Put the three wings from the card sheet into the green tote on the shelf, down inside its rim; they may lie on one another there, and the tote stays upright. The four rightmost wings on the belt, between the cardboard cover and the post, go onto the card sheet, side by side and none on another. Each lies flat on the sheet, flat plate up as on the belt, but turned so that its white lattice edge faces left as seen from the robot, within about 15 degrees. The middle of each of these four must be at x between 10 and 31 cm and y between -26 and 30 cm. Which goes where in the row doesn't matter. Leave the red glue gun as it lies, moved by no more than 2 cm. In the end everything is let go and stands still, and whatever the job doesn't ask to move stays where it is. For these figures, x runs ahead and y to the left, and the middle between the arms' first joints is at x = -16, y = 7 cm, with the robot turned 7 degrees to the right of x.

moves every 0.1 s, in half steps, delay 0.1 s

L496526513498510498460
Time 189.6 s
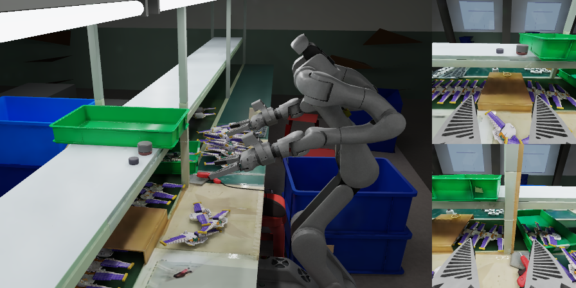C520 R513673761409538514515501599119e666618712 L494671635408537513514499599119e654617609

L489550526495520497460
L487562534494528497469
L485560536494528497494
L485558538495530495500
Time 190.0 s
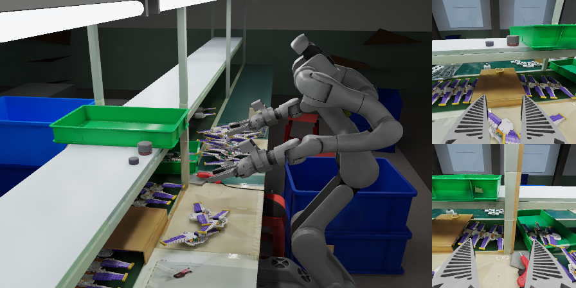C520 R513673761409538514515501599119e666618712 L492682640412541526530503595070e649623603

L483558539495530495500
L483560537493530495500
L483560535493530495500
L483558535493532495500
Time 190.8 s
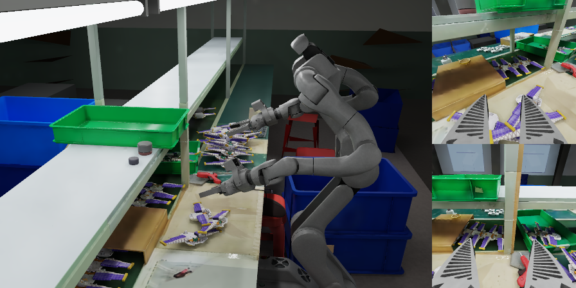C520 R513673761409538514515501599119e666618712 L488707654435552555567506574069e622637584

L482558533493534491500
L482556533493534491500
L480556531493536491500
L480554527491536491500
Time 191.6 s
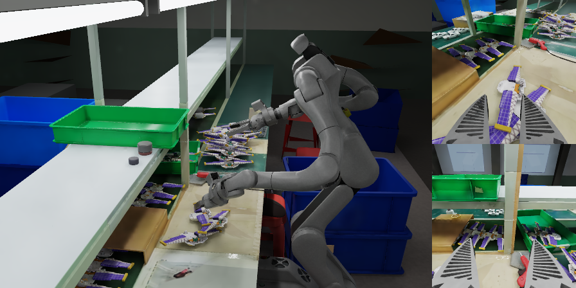C520 R513673761409538514515501599119e666618712 L486729666471565571592500538069e585643575

L483528508493520495500
L484514504494512499500
L486510504496510499500
L495516505495512497500
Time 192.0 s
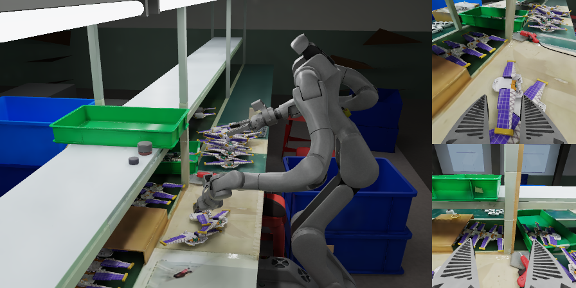C520 R513673761409538514515501599119e666618712 L485733668481568571596497528069e575643576

L492514503496512499500
L490508503496510499500
L492508503496508499500
L492508503498506498500
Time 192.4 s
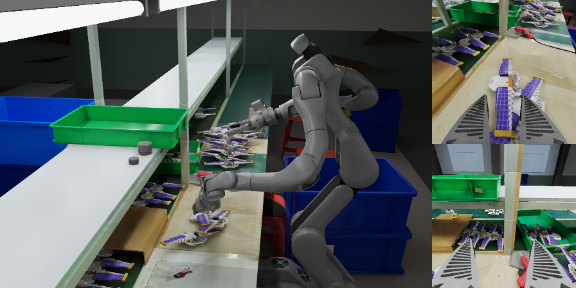C520 R513673761409538514515501599119e666618712 L484736669487570570598496522069e569643577

L496512503498506498500
L496510503498508498500e468490500
L496504503e475490497
L489496495
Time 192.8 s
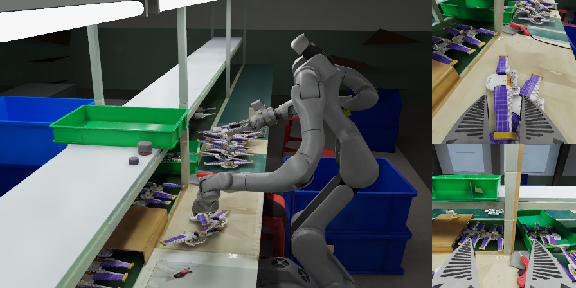C520 R513673761409538514515501599119e666618712 L485738669492571570598495517069e565643578

L494496499
hold
hold
hold
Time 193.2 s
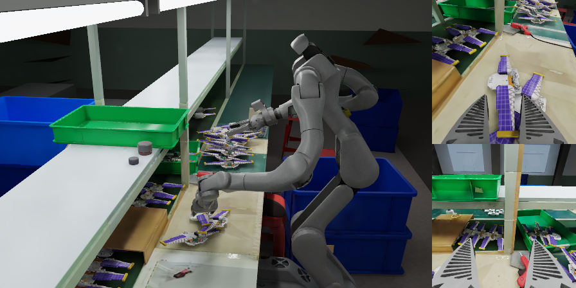C520 R513673761409538514515501599119e666618712 L484738669491571570598495518069e563643578

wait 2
L501518508
L500532514
L498534514
L495526509
L497522506
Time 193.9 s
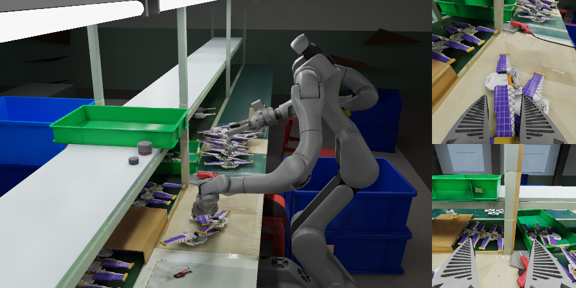C520 R513673761409538514515501599119e666618712 L484743672491571570598495518069e562644580

L497520505
L499516504
L499514504
L499514504
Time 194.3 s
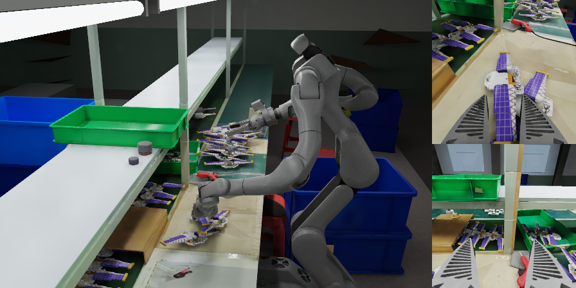C520 R513673761409538514515501599119e666618712 L484746673491570570598495518069e561646582

L498514502
L498514502
L498510500
L498506500
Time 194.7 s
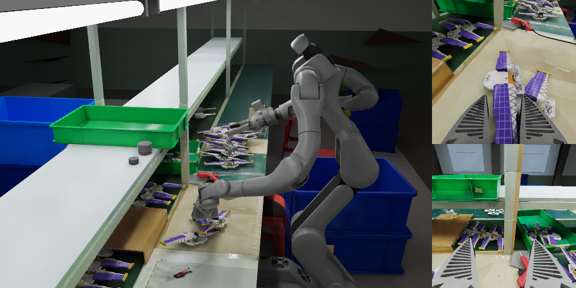C520 R513673761409538514515501599119e666618712 L484748674491570570598495518069e561646583

hold
hold
hold
L500502498
hold
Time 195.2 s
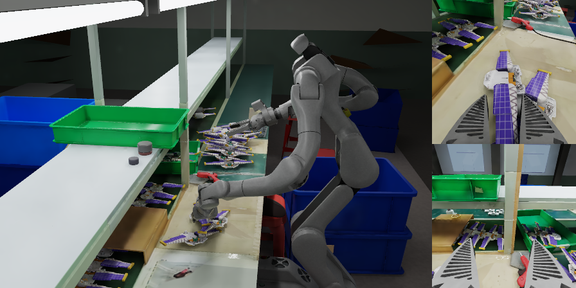C520 R513673761409538514515501599119e666618712 L484748674491571570598495518069e561647583

hold
L500500498498498500460
L500500500498498500460
L504502497500500500460
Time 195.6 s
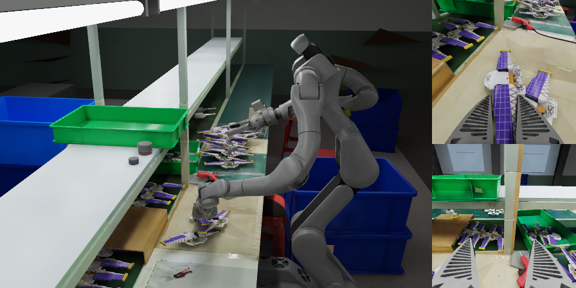C520 R513673761409538514515501599119e666618712 L484748674490571570598496518046e561647583

L504504497500500500460
L502502498500500500460
L502502498500500498460
hold
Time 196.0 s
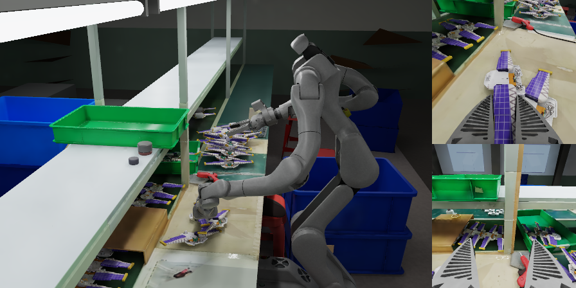C520 R513673761409538514515501599119e666618713 L484748674491571570598496518046e561646583

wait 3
R496516482500492500460 L502472500
R491534463502482500460 L502442500
R489530465502482500471e509522547 L501438504
R489532461502480500500e507526552 L507440509503500504490
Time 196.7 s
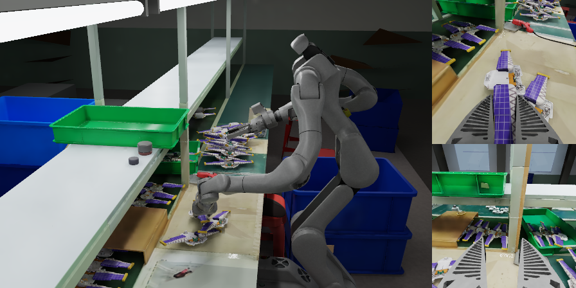C520 R512678756408539506507501600073e666621717 L484741673491572569598495518046e563645580

R487542451502476500500 L508432513506498503490
R486548445502472500500 L510426517509498505490
R484546446502472500500 L511426519509500505490
R484546446502472500500 L511426521509500507490
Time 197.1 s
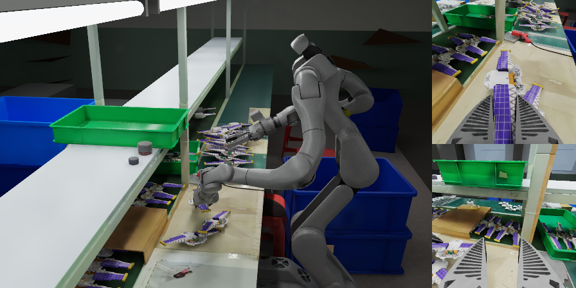C520 R510687746409540491490499599071e665627726 L484727675487568572598497519046e568642576

R485546448502472500500 L509426521509498507490
R487548447504472499500 L511428523511498507490
R487548447504470501500 L511428523511498507490
R486548445502470502500 L509426523511498507490
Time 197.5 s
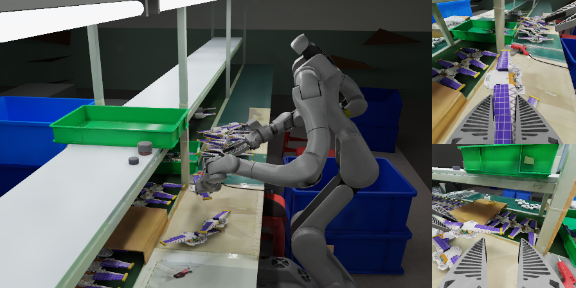C520 R509698735413541474471498596071e662635735 L485713678483563576598501521046e573640574

R486546445502470500500 L509426523511498507490
R486546445502470500500 L509426523513498506490
R486546445502470500500 L512426525513498506490
R487548447504470499500 L510424525513496506490
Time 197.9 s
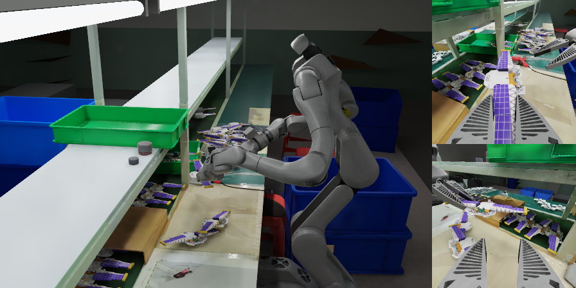C520 R507708724420543457452499588071e654643744 L486699682479557580597504523046e578639572

R487548447504468499500 L510424525513496506490
R487548447504468499500 L509424523511498507490
R485546450504468499500 L507424523511498509490
R487546449502468500500 L505422523513496508490
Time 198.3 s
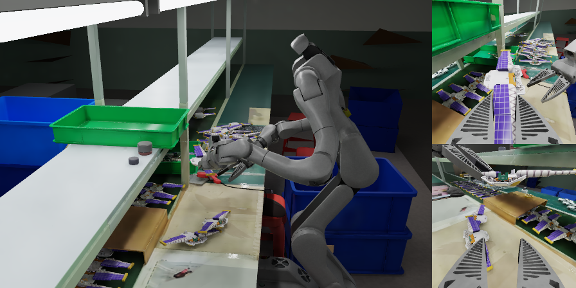C520 R506718713433545441434498575071e644651752 L487684685474550583596507526046e584640572

R485546452504468499500 L507422523513496508490
R485546452504468499500 L505422522513496508490
R485544454504468499500 L503422522513496508490
R485546454504468497500 L499422522513494508490
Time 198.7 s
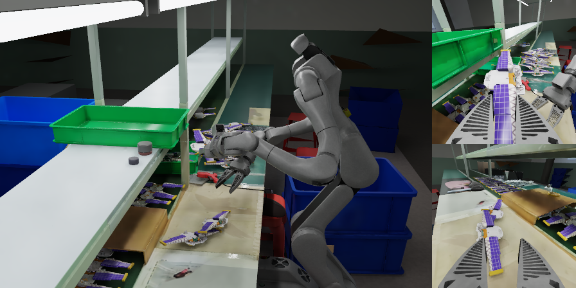C520 R506729701448547428419500558071e630658758 L488670689469542585595509530046e588641574

R483544454504468497500 L497422523513494508490
R482536460504472499500 L495420521513494508490
R483530468504476499500 L491420519513492508490
R487522478504482499500 L481420521513490508490
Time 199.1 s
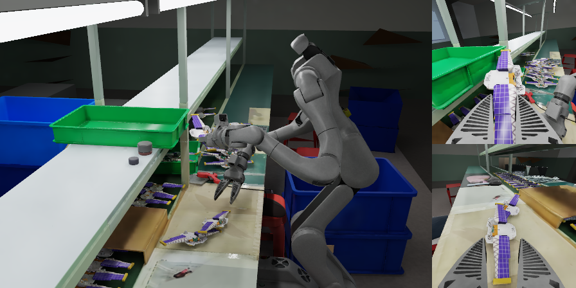C520 R506737692465550420409501541071e616663760 L487656692463534587593511535046e590644576

R488514484504488501500 L474420520513488508490
R492506489502494502500 L464424519513488508490
R495500495 L458430520513486508490
L448436517513484506490
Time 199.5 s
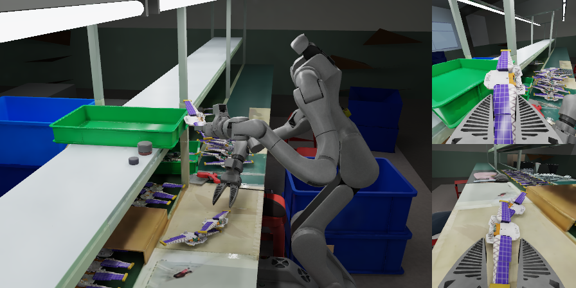C520 R504739690469551420407500536071e610664760 L480644695454526585589512545046e587648581

L444440516513484506490e461522524
L437444515511484507490e453520527
L437450515511484505490
L431454512508482503490
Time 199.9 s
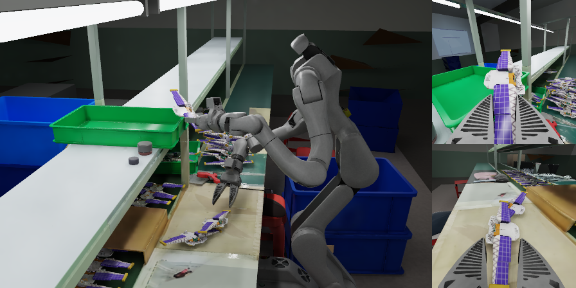C520 R504739690469551420407500536071e610664759 L468636698444519580583510555046e580653587

L428456508509482505490
L426458508509482505490
L426462508508480503490
L424466507506480501490
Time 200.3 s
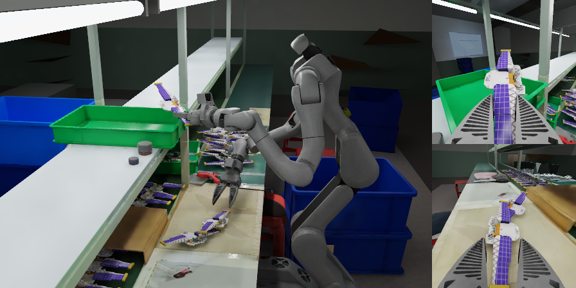C520 R504739690469551420407500536071e610664759 L453630700432515572574507567046e569657596

L424468507506480501490
L422472507506480501490
L424476508506480501490
L424484508506480499490
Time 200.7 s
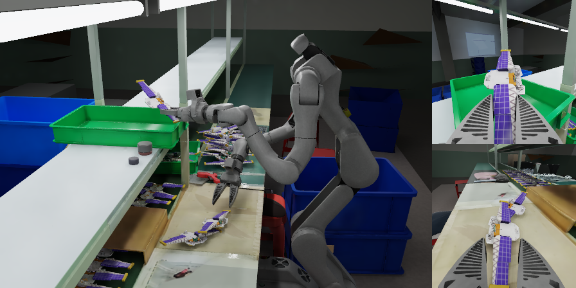C520 R504739690469551420407500536071e610664759 L440628701424514564565504576046e560659605

L424488508506480499490
L424492508504480497490
L425494510504478497490
L425496510504478497490
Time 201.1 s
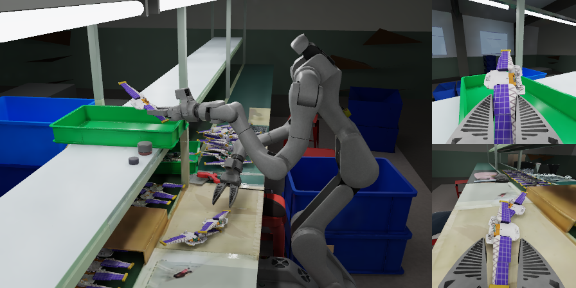C520 R504739690469551420407500536071e610664759 L425630703416516552553501585046e552660616

L427498512503480495490
L427496510501478496490
L427496512501478494490
L429500514501478492490
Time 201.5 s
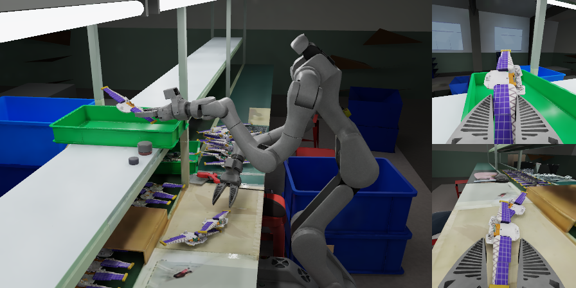C520 R504739690469551420407500536071e610664759 L410634704410520539539499592046e544657628

L427498514499478492490
L457492512499486496490
L461488511499488496490
L456496506499484494490e462468532
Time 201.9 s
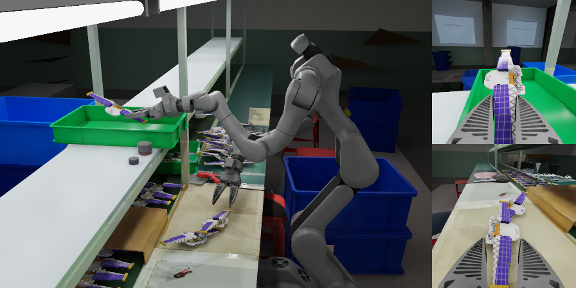C520 R504739690469551420407500536071e610664759 L400636705407526527528498596046e536652639

L455494508499486496490e460464530
L473486508500492500490
L477486505500492498490
L474488502500490498490
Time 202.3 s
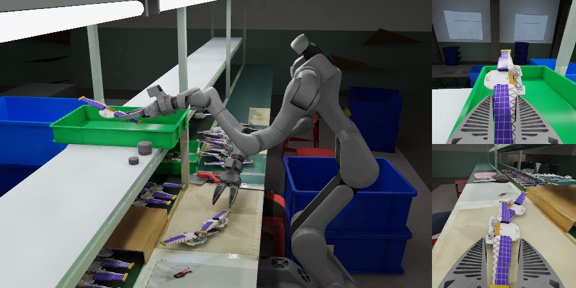C520 R504739690469551420407500536071e610664759 L394638706407531520520499598046e531647644

L476488503500492498490e471472508
L480488503500494498490e472476500
L480486501500494500490
L484486502500494500490
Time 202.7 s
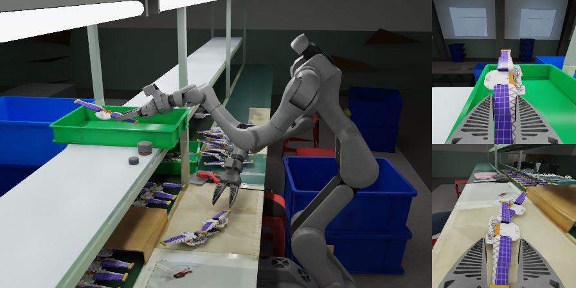C520 R504739690469551420407500536071e610664759 L390639706407534515515500599046e527643646

L487486506
L486486502502496500490e479482495
L486488498500494500490e477480491
L486486498
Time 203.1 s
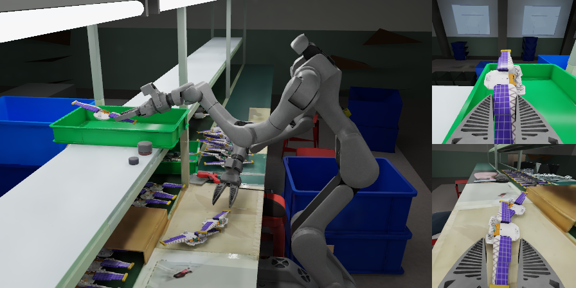C520 R504739690469551420407500536071e610664759 L388639707407536512513500599046e525641647

L490486501
L496488503
L498488502
L498488502
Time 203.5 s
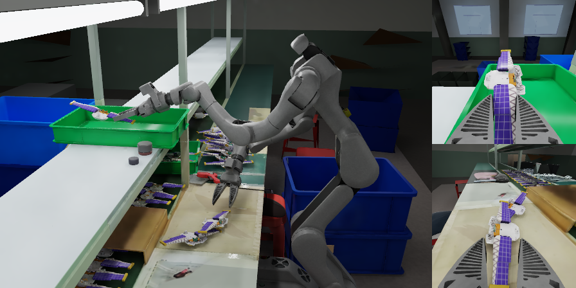C520 R504739690469551420407500536071e610664759 L387638707407535511512500599046e523640647

L498488502
L498490502
L500494502
L500496500
hold
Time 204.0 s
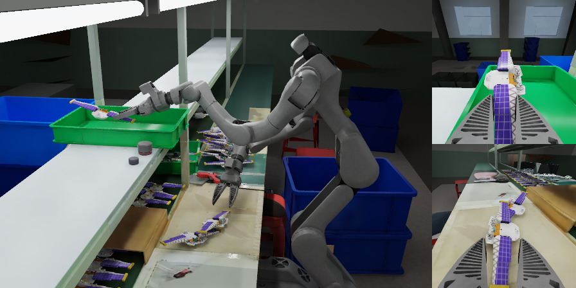C520 R504739690469551420407500536071e609664759 L387637707407535511512500599046e523639647

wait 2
R499514494 L494522501499500496490
R496526486 L488544500499500492490
R492532483 L486556500501500490490
R488530484498500500500 L486556504501500492490
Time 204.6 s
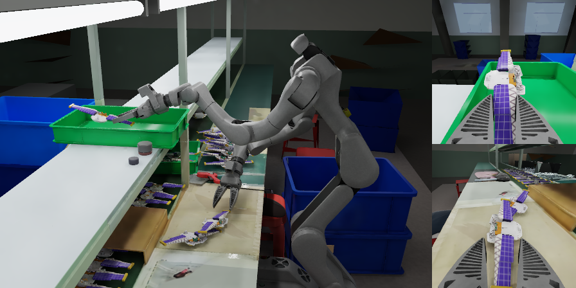C520 R504744687470551419406501535071e608665758 L385644707408538510511500599046e522639646

R488528486 L488552504499500492490e486490486
R486522490 L490544503499502492490e483488482
R489518491 L487532492
R491510495 L491518495
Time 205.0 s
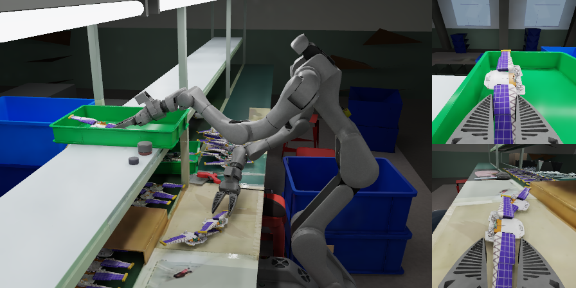C520 R503749685470550419406501535071e604666755 L383653707410542511512500599046e520637645

R494508497 L496518503499500496490
R494510497 L496518503
R495510495 L496518503e490490489
R494506497 L496516503e490492487
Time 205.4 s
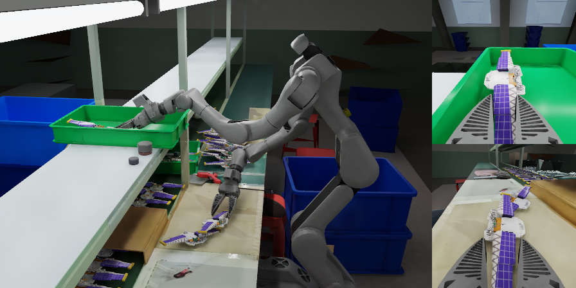C520 R503751684470550419406501535071e602666754 L383656708411544511512499599046e519636644

R494506497 L493512491498498498490
R494506499 L495512495
R496506499 L498510500
R496506499 L498512502502500498490
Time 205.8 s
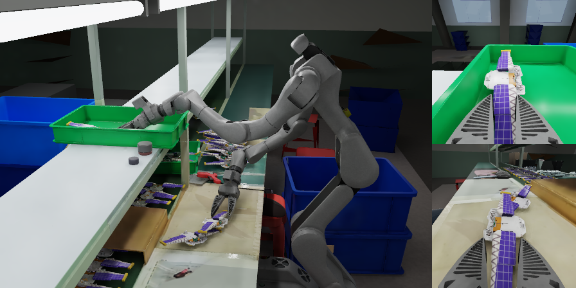C520 R503752683470550419406501535071e601666753 L382658707411545510511500599046e518635643

R496504499 L498510502
R496502499 L499506504e493492493
R496500501 L501502504e493494493
R496500501 L497500494
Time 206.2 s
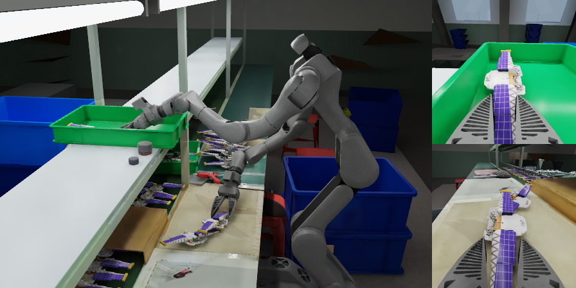C520 R503752683470550419406501535071e601666753 L382659708412546511512499599046e518635642

R496500501 L499500496
R496500501
hold
hold
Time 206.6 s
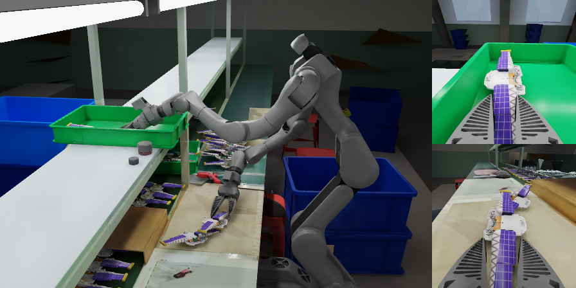C520 R502752683470550419406501535071e601666753 L382659707412545511511499599046e518634642

R498500500500500498460 L500500498498500498522
R498500500500498498460 L500500498498500498522
R500502502500500498460 L500500500500500500520
R502502502500500500460 L500504502500500500505
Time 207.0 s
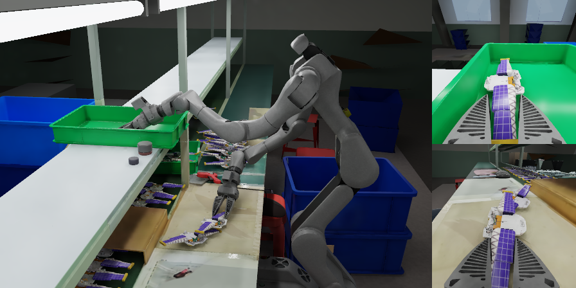C520 R501752683470550419406501535048e600666753 L382659707412546510511500599065e517634642

R504500499500500500460
R502500500500500500460
hold
hold
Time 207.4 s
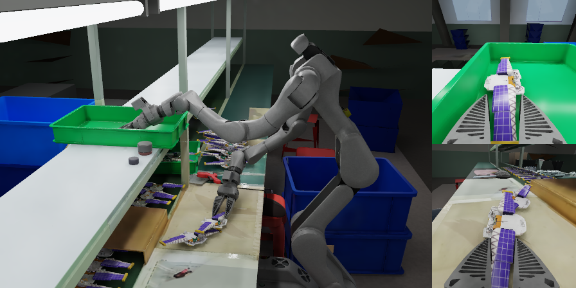C520 R502752683470550419406501535048e600666753 L382659707412546510511500599065e517634642

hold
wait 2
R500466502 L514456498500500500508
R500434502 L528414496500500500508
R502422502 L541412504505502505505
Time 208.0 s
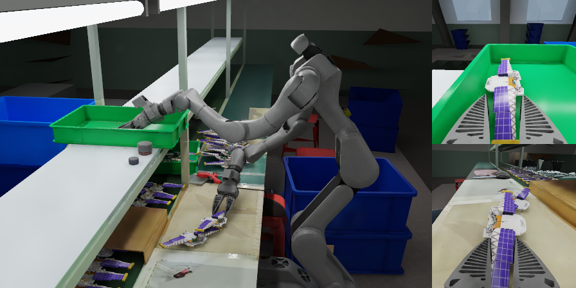C520 R501746683470550419406500535038e603666754 L384652706412546509511500599071e519636642

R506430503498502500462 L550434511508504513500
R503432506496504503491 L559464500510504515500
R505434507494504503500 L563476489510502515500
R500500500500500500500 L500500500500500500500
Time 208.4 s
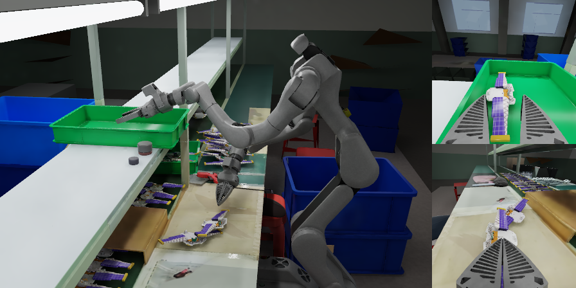C520 R500732684467548419407499537000e609665757 L394639707408535514513495599072e523640641

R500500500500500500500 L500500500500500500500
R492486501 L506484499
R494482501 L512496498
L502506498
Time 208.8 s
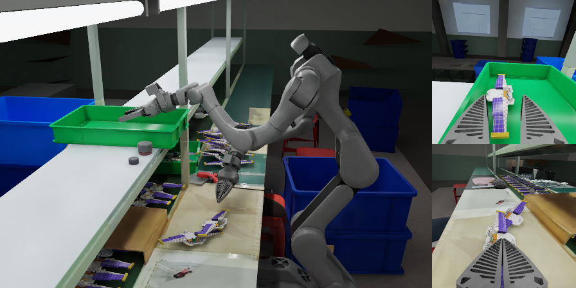C520 R500732684467548419407499537000e610665757 L394639707407535514513495599072e524643640

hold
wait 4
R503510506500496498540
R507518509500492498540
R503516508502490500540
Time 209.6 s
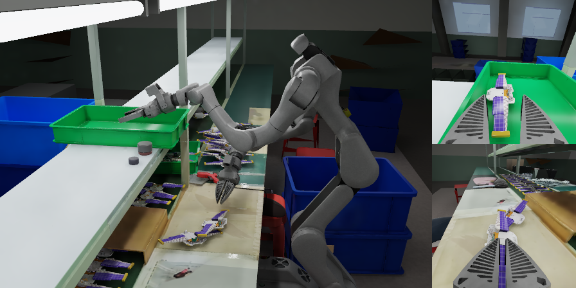C520 R502734686469548418407501536035e609665758 L394639707407535514513495599072e525643640

R501510504502492500540
R499508504500494502531
R501508504500494502514
R500506502
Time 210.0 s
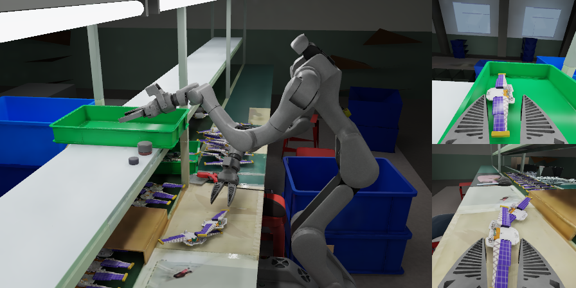C520 R503737687473549417405501532073e606665759 L394639707408535514513495599072e525643640

R498504502500494500500
R502506500500494500500e480498519
R498502500e485496520
R493502507
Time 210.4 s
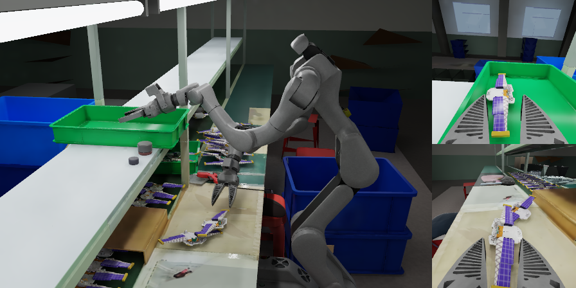C520 R504738687476549416404502529073e604665760 L394639707408535514513495599072e525643640

R492498501
R494498499
R496496499
R495496497
R496498499
R496498499
